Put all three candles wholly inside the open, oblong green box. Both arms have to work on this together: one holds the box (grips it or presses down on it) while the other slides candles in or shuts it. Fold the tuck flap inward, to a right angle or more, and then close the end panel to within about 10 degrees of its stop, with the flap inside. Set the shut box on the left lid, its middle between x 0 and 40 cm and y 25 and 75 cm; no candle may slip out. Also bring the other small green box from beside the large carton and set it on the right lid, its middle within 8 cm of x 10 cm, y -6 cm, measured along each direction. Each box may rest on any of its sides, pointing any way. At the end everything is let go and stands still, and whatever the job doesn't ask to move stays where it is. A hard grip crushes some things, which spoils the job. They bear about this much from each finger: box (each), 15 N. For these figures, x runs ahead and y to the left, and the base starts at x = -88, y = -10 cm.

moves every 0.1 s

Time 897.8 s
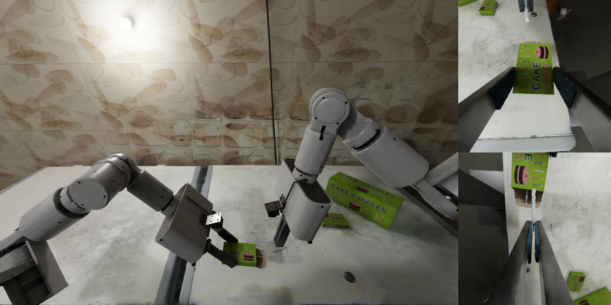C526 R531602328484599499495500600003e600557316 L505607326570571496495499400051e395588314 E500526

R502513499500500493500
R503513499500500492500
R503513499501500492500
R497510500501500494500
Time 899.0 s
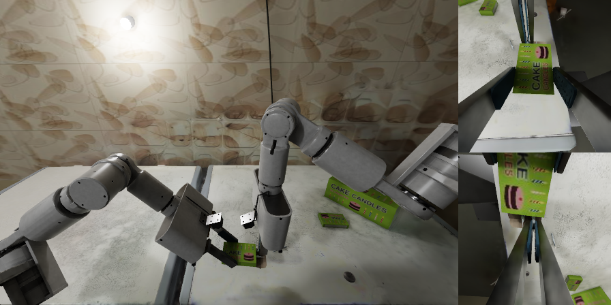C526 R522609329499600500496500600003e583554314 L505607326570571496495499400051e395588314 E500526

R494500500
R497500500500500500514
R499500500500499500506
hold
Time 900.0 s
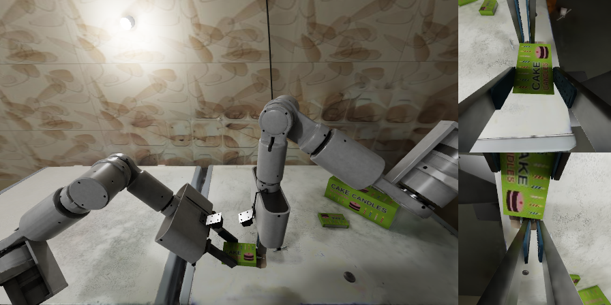C526 R522606329499600500495500600008e583552314 L505607326570571496495499400051e395588314 E500526

R518473508500501500506e515479500
R525471516500501500506e519476500
R516483510
R504496502
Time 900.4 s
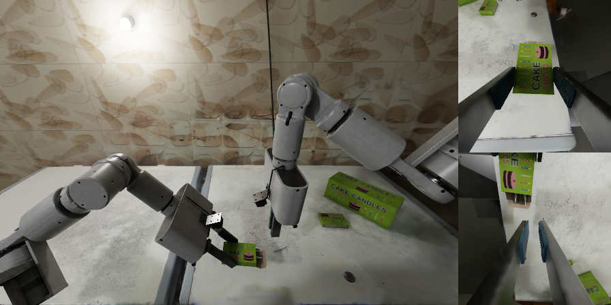C526 R529597333498600500496500600014e588546314 L505607326570571496495499400051e395588314 E500526

hold
hold
R503505503500498501500e504504501
R511517512500493501500e512513504
R520531520500488500500e519522506
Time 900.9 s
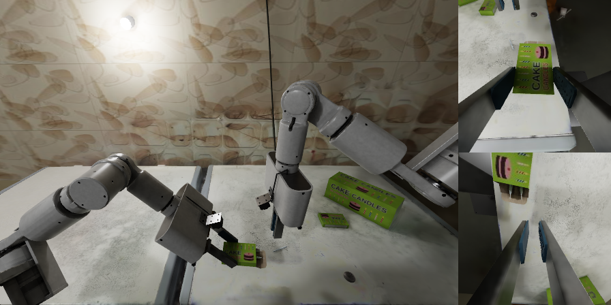C526 R532602336498600500487500599014e591550315 L505607326570571496495499400051e395588314 E500526

R527541523500485499500e524528506
R529544521500485499500e525530504
R527539516500488499500e522526502
R518525509499492499500e514517501
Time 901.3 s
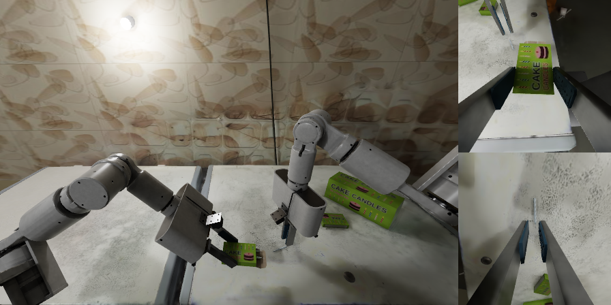C526 R543619344499600499467500594014e600560316 L505607326570571496495499400051e395588314 E500526

R507510503e504506500
hold
hold
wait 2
R499505500
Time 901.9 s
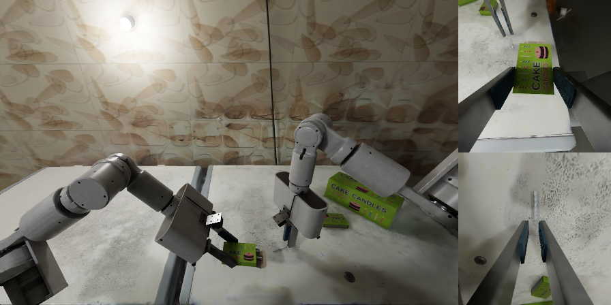C526 R544621345499600499465501594014e601562316 L505607326570571496495499400051e395588314 E500526

R498510501
R499511500
R500511500
R500509500
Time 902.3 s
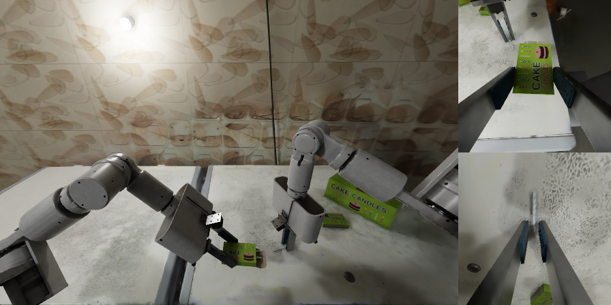C526 R544625345499600499465501594014e601564316 L505607326570571496495499400051e395588314 E500526

R500506500
R500503500500501500495
R500501500500501500495
R500501500500500500495
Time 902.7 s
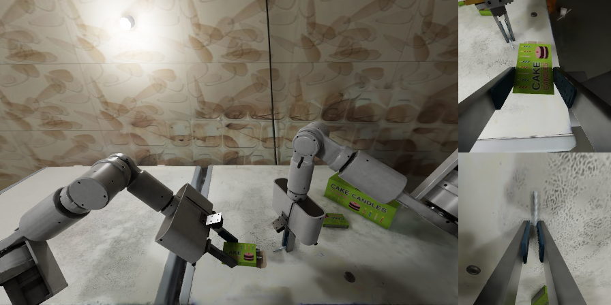C526 R544626344499600499465501594008e602565316 L505607326570571496495499400051e395588314 E500526

R500500501501500500495
R500500501501500500495
R501499500
hold
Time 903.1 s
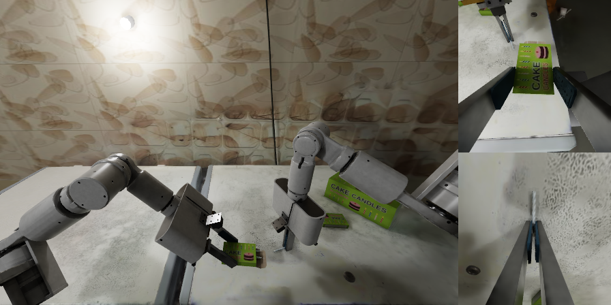C526 R544626344499600500466500594003e602565316 L505607326570571496495499400051e395588314 E500526

hold
hold
R499489494500500500506
R497478488
R495474480
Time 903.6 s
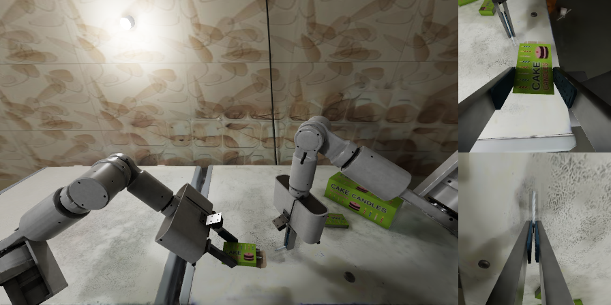C526 R543620341499600500466500594003e602563316 L505607326570571496495499400051e395588314 E500526

R494474472
R496485483
R500496496
hold
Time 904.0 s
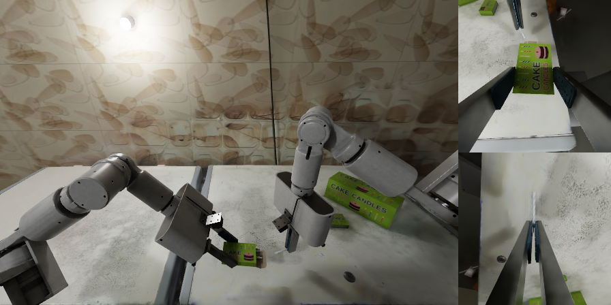C526 R542615335499600500466500594003e601560316 L505607326570571496495499400051e395588314 E500526

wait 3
R499499499500501500500e500500500
R496495497500504502500e500498500
R492491495501508504500e501497500
R489487492501511504500e500496500
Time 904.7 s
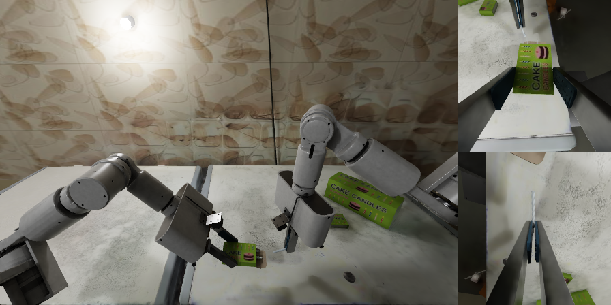C526 R540612333496600500475499597003e602560316 L505607326570571496495499400051e395588314 E500526

R487483489500513505500e500494500
R487481487500514506500e502494500
R487481486500515507500e503494500
R488481485500515507500e503494500
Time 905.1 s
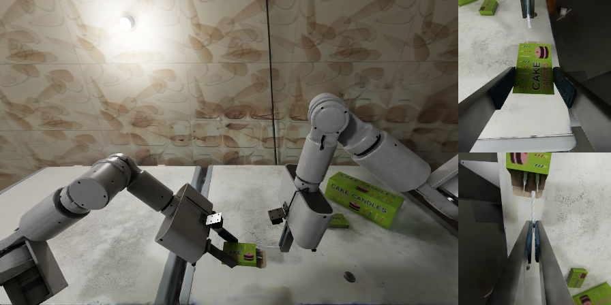C526 R534604327487599502499498600003e602557316 L505607326570571496495499400051e395588314 E500526

R490482485499514506500e501494500
R491483487499512505500e501494500
R493486488499510504500e501495500
R495490491499508504500e501497500
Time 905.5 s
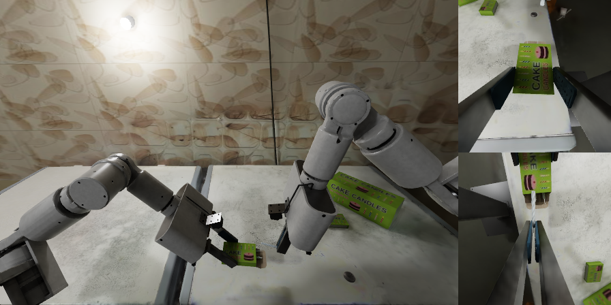C526 R531598321480598504517500599003e602555316 L505607326570571496495499400051e395588314 E500526

R497494495500505502500e502498500
R499498498e500498500
hold
hold
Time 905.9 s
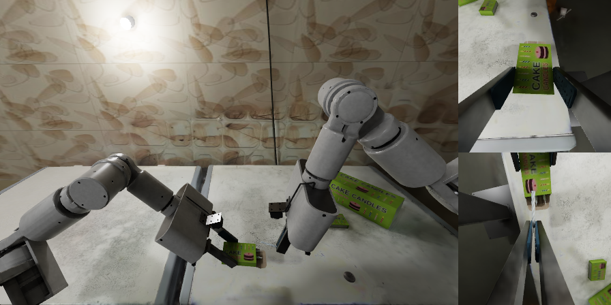C526 R530596321479598504520500598003e602554316 L505607326570571496495499400051e395588314 E500526

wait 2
R501505500499500498500
R502511500499500495500
R501513499499499494500
R501513499499499494500
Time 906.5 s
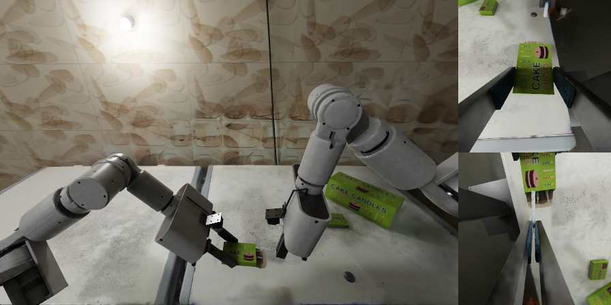C526 R531601320486599503519500598003e599555316 L505607326570571496495499400051e395588314 E500526

R501513500498500494500
R501513500498500494500
R501513499499500494500
R501513499499500494500
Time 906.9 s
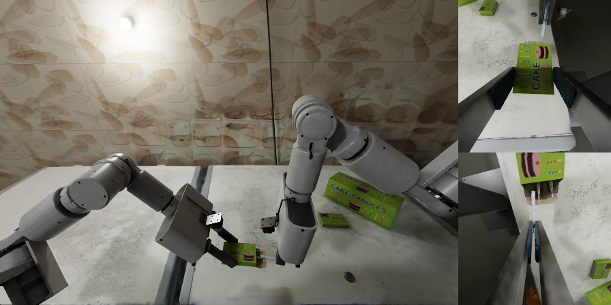C526 R531607320495600501519500598003e595556316 L505607326570571496495499400051e395588314 E500526

R496509500499500496500
R492505500500500497500
R489502500
R487500501
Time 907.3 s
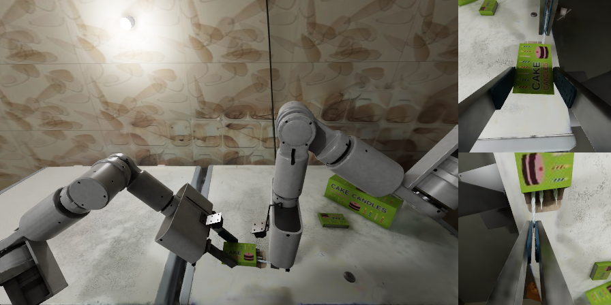C526 R528609320499600500519500598003e589556315 L505607326570571496495499400051e395588314 E500526

R487500501
R487500501
R487499501
R487499501
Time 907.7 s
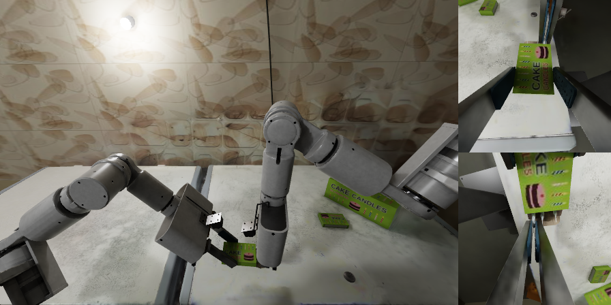C526 R522609321499600500519500598003e584554314 L505607326570571496495499400051e395588314 E500526

R490500500
R494500500
R497500501500500500514e501494500
R500500500500500500506e503495500
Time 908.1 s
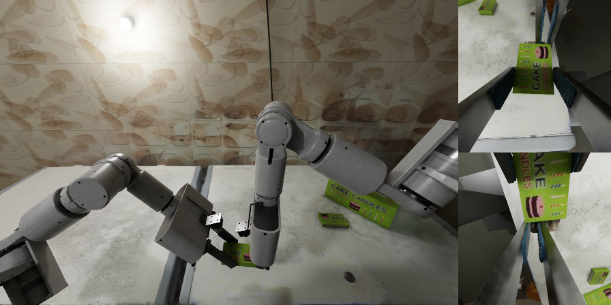C526 R520609321500600500519500598010e582553314 L505607326570571496495500400051e395588314 E500526

R500499500
hold
hold
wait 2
R505490499
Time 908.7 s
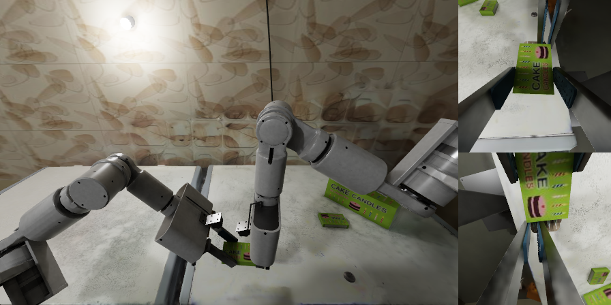C526 R520608321499600500519500598008e583552314 L505607326570571496495500400051e395588314 E500526

R510480499
R517465502500504502495
R522454504501509504495
R524451504502510504500
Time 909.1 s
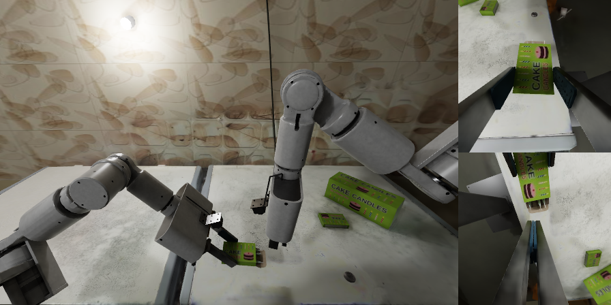C526 R528592322495600501528500596000e589544313 L505607326570571496495500400051e395588314 E500526

R525452504501509504500
R524452504501510504500e526465492
R524451504501510504500e525462489
R514471503501505502500
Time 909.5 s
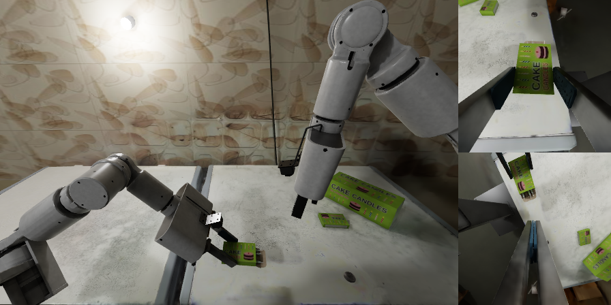C526 R537573324490599504540500592000e598531311 L505607326570571496495500400051e395588314 E500526

R504493501
hold
hold
L501500500499501499500e501501500
L503499501498502498500e502503499
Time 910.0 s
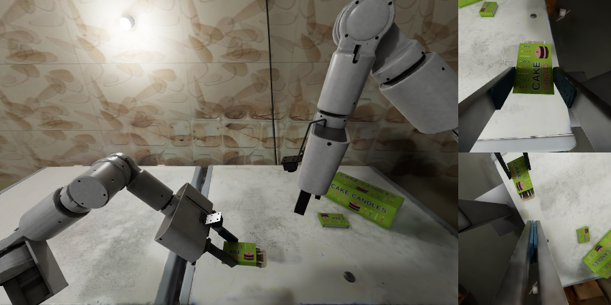C526 R538572324490599504541500591000e599530310 L505607326571570495494499400051e395588314 E500526

L505498502497504497500e505504499
L508496502496506495500e508506499
L510494502495508493500e510507498
L512491502495509490500e512508498
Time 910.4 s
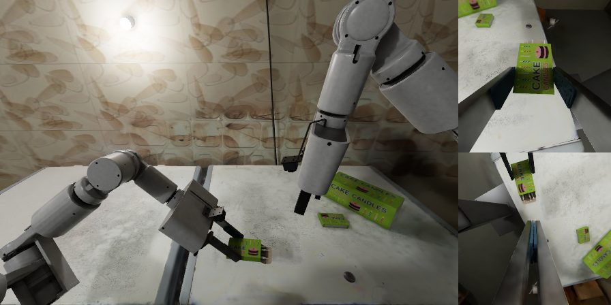C526 R538572324490599504541500591000e599530310 L509604328576563484484495401051e399590313 E500526

L513488501494509487500e513510497
L514484501493510485500e514510496
L514480502493509483500e515508497
L513477503493507481500e514509496
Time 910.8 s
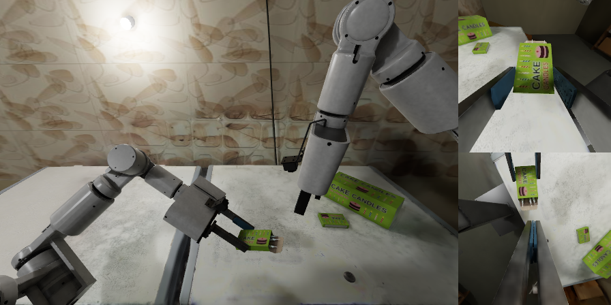C526 R538572324490599504541500591000e599530310 L515597329585542468468492405051e404594312 E500526

L511476504494506480500e514510495
L510476505495505480500e513509495
L507478505495503482500e511507496
L505481506496501485500e509507496
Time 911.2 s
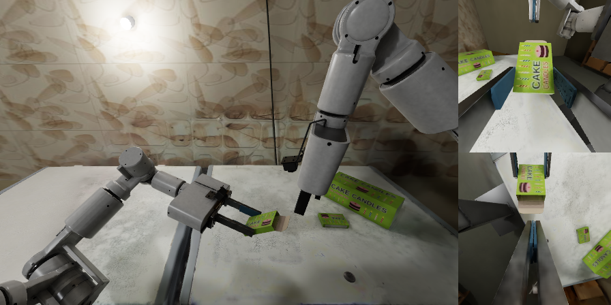C526 R538572324490599504541500591000e599530310 L518587331591514461461496408051e409597310 E500526

L503486506497500488500e507505497
L502491503498500493500e504503498
L500497501e502501499
hold
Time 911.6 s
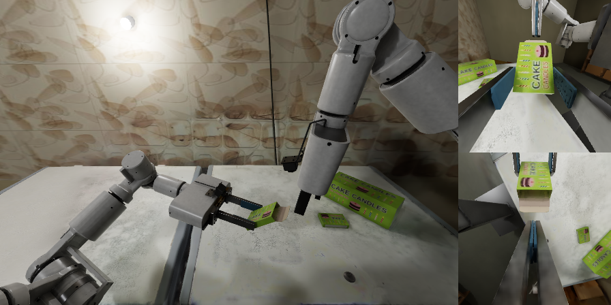C526 R538572324490599504541500591000e599530310 L519585332592506461461497408051e411599309 E500526

hold
hold
hold
R499505501501500502500
R499511501501500504500
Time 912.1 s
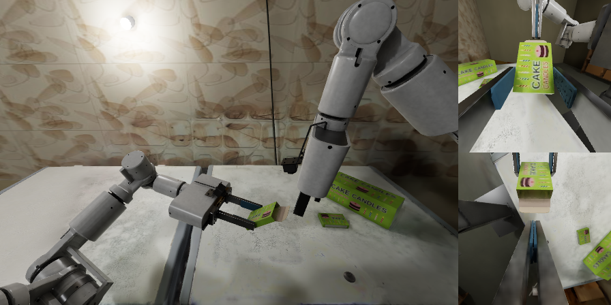C526 R538573324488599505541500591000e601531311 L519585332592506461461497408051e411599309 E500526

R499512501501500504500
R499511502501499504500
R500507501e511502500
R497503502e503496498
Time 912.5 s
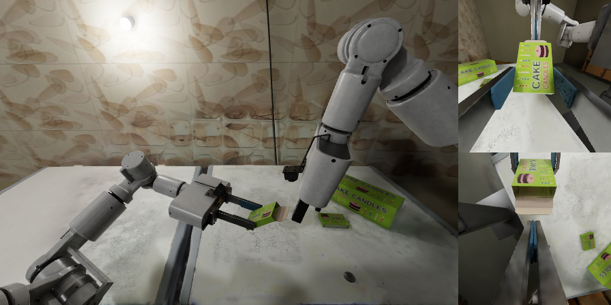C526 R537577324484599505540501592000e605535312 L519585332592506461461497408051e411599309 E500526

R493500503
R492500503
R496500502
R497500502
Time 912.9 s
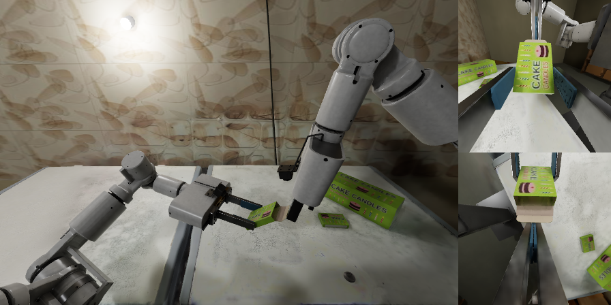C526 R535577325484599505540502592000e603534312 L519585332592506461461497408051e411599309 E500526

R495500502
R494500502
R496500502
R497500502
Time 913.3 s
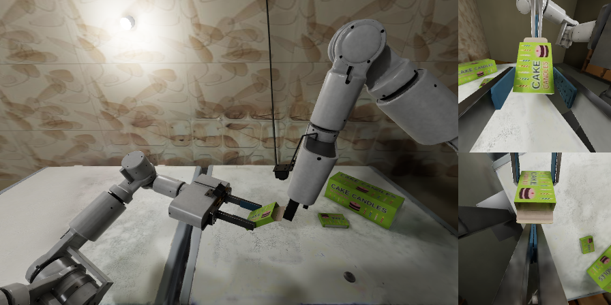C526 R533578326484599505540502592000e601534312 L518585333592506461461497408051e411599309 E500526

R496500502
R497500501
R498500500
R499501501
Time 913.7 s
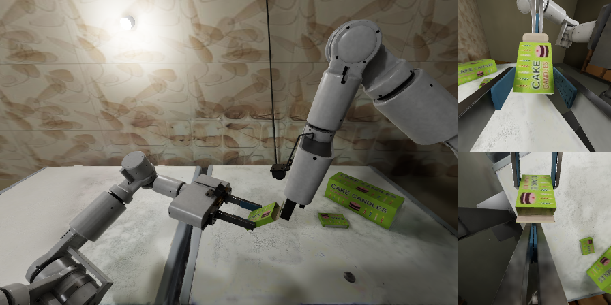C526 R532578326484599505540501592000e601534312 L518585333592506461461497408051e411599309 E500526

R505496498
R510490496
R506493498
hold
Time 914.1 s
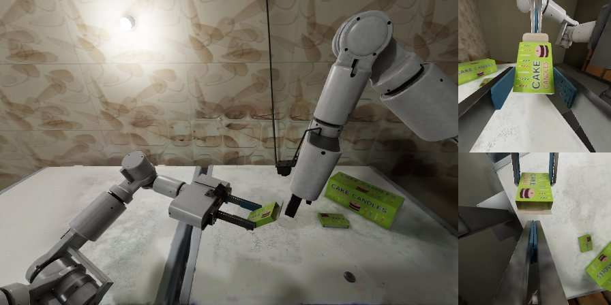C526 R534575326484598506540501592000e601532311 L518585333592506461461497408051e411599309 E500526

hold
hold
R500495500500501497500
R500489500499502494500
R497489501499501496500
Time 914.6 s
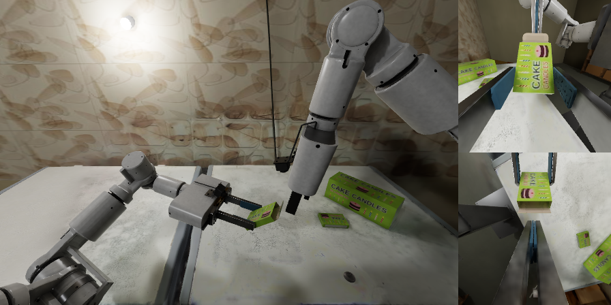C526 R534572326488599505541500591000e598529310 L518585333592506461461497408051e411599309 E500526

R495490502
R494493503
R492496503
R494501502e498494497
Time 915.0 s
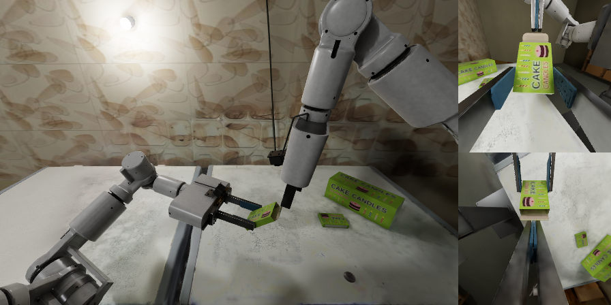C526 R531570327489599505541500591000e594527309 L518585333592506461461497408051e411599309 E500526

R497505502e502497498
R498505501
R499505501
R499505501
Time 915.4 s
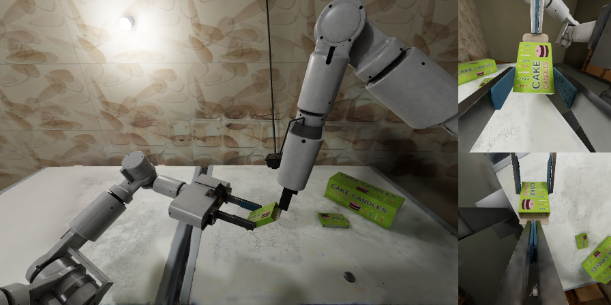C526 R531572327489599505541500591000e594526308 L518585333592506461461497408051e411599309 E500526

R499505500
R499505500
R499504501
R499504501
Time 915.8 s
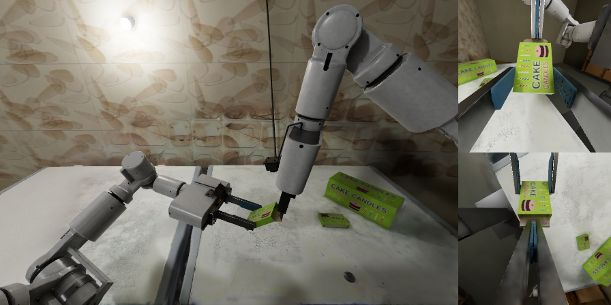C526 R530574327489599505541500591000e594528309 L518585333592506461461497408051e411599309 E500526

R499504501
R499502500
hold
R503497499
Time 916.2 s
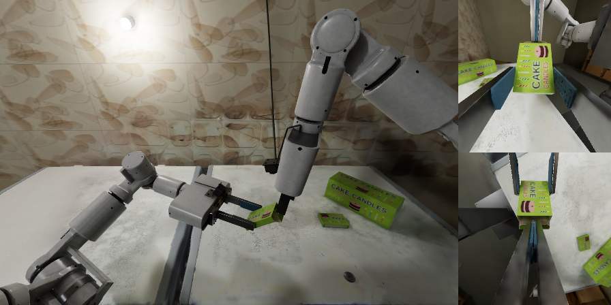C526 R530575327489599505542500591000e595528309 L518585332592506461461497408051e411599309 E500526

R505494498
R504496498
R503499499
R503500499
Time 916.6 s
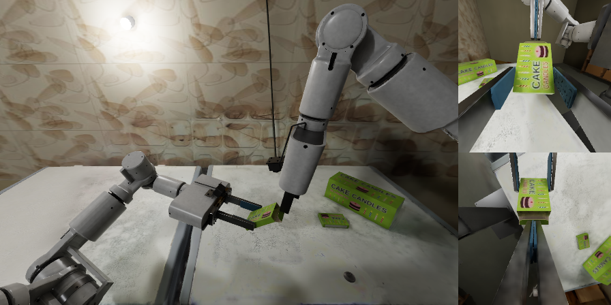C526 R532574327489599505542500591000e596528309 L518585332592506461461497408051e411599309 E500526

R503500499
R503500499
R502500499e505496498
R502500499e505495498
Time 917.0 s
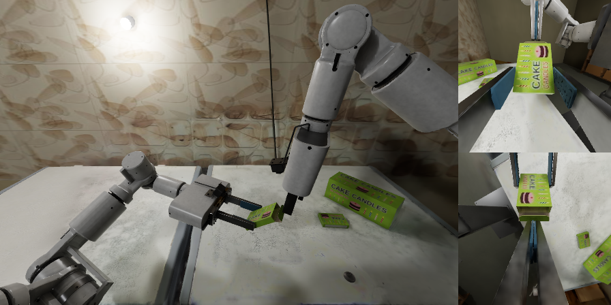C526 R533574326489599505541500591000e598527309 L518585332592506461461497408051e411599309 E500526

R503499499
R503499499
R502500499
R502500499
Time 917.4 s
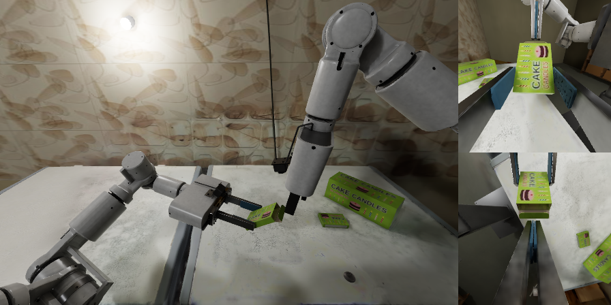C526 R534574326489599505542500591000e599527309 L518585332592506461461497408051e411599309 E500526

R502500499
hold
hold
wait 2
R503504499
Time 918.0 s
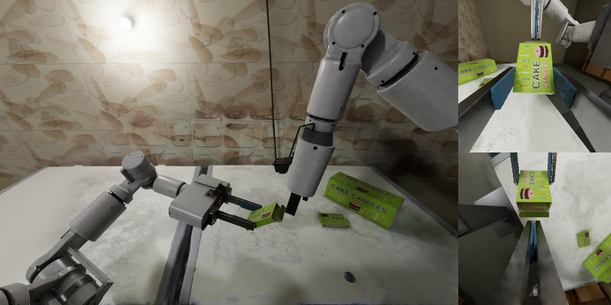C526 R535574326489599505542500591000e600527309 L518585332592506461461497408051e411599309 E500526

R506509497
R506510497
R500509501
R495509503
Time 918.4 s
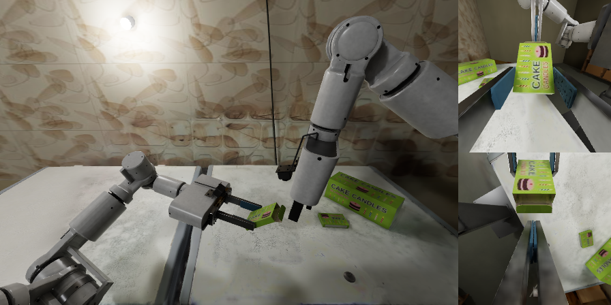C526 R536578325489599505542500591000e602529310 L518585332592506461461497408051e411599309 E500526

R493503503
R493497503
R493495503
R492495504
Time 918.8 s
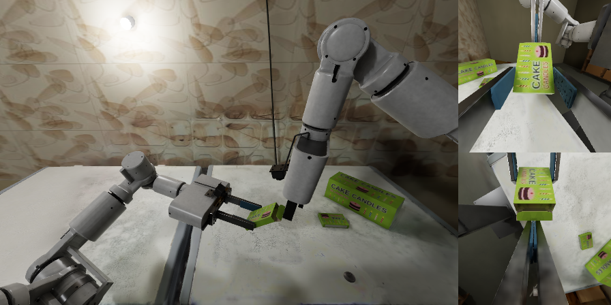C526 R533577326490599504542500591000e599529310 L518585333592506461461497408051e411599309 E500526

R492496504
R492497503
R494500502
R495503502
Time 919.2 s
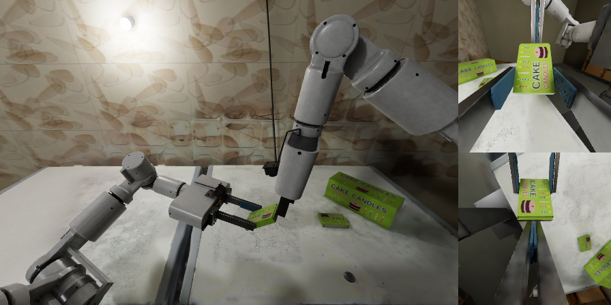C526 R530577327489599505541500591000e595528309 L518585333592506461461497408051e411599309 E500526

R497502501
R499501500
R504494498
R509488496
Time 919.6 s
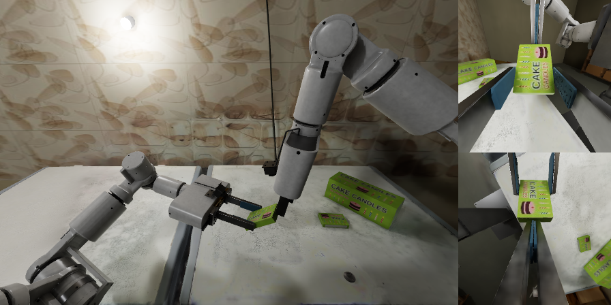C526 R530576327489599505542500591000e596527309 L518585333592506461461497408051e411599309 E500526

R512484495500500501540
R513482494500500501540
R507489497501500500540
R501497500501500500540
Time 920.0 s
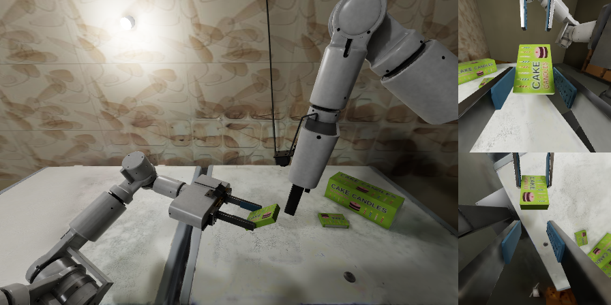C526 R534570326488599505542500591044e599524308 L518585333592506461461497408051e411599309 E500526

R500500500500500500530
R500500500500500500517
hold
hold
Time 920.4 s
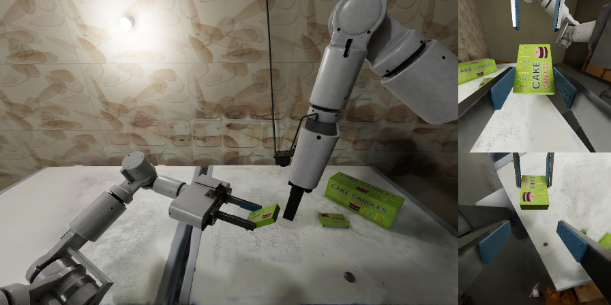C526 R534570326488599506542500591067e599524308 L518585333592506461461497408051e410598310 E500526

hold
L492509508502499503500e494496502
L465534529506496511500e477487507
L425558553511493520500e455475510
L384566567513491527500e440463510
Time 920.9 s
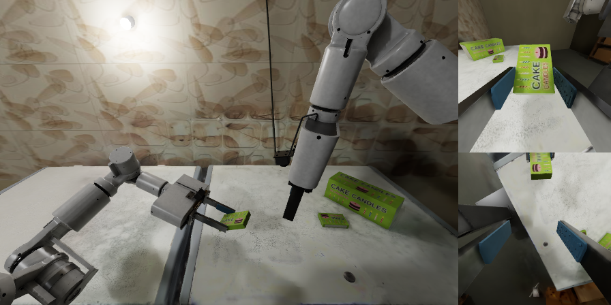C526 R534570326488599506541500591067e599524308 L495603348590530469467500406051e397591312 E500526

L352555565511489530500e432455504
L335536551508488529500e431453496
L341517531504488524500e438455489
L370503512501490517500e452463486
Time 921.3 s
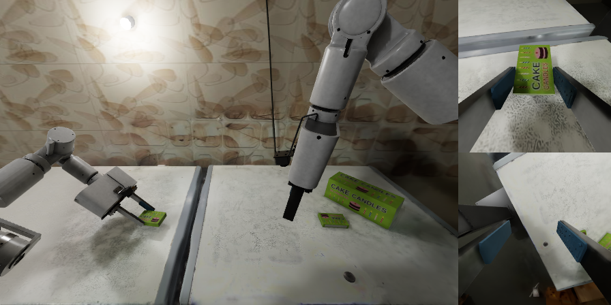C526 R534570326488599506541500591067e599524308 L429617366575565487483500401051e372574311 E500526

L421497501500494509500e472477490
L472497500500498503500e489492495
L495500500
hold
